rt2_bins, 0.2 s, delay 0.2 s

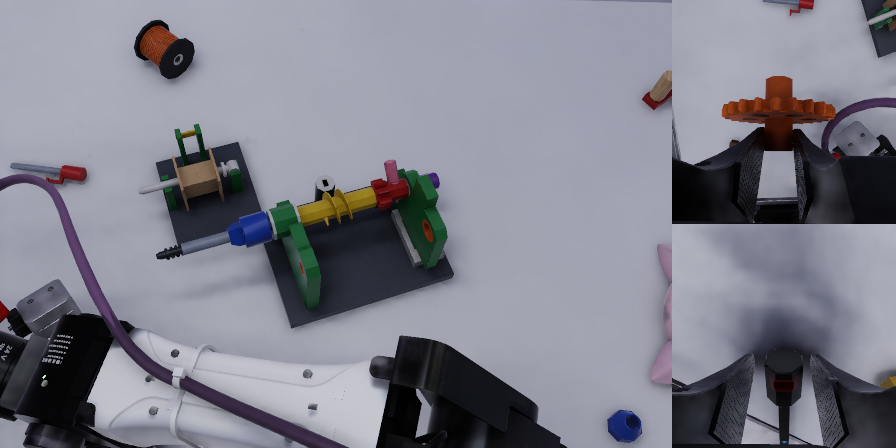R 141 183 19, 24 19 -95, 63 -78 0, 45. L 266 328 233, 64 -3 -77, -5 -100 0, 22. Camera 3 12 706, 47 -5 -88, -1 -100 5

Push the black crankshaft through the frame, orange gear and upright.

0 128 128 130 128 128 128 255 128 128 128 128 128 128 255
